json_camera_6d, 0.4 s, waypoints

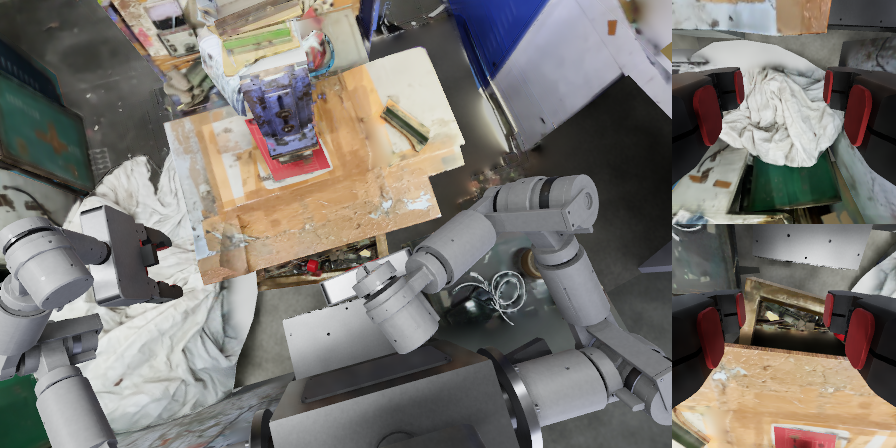R 71 125 958, 4 12 99, -93 36 -1, 106. L -413 109 942, -2 21 98, 25 95 -20, 106. Camera 1001, 0 -17 -98
{"right": {"position": [0.071, 0.125, 0.958], "rotation": [0.361, 0.925, -0.122, -0.932, 0.363, -0.006], "gripper": 0.106}, "left": {"position": [-0.413, 0.109, 0.942], "rotation": [0.967, -0.245, 0.068, 0.254, 0.947, -0.199], "gripper": 0.106}}

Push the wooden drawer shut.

{"right": {"position": [0.078, 0.162, 0.979], "rotation": [0.145, 0.976, -0.163, -0.989, 0.143, -0.021], "gripper": 0.106}, "left": {"position": [-0.415, 0.109, 0.941], "rotation": [0.966, -0.250, 0.064, 0.258, 0.946, -0.196], "gripper": 0.106}}
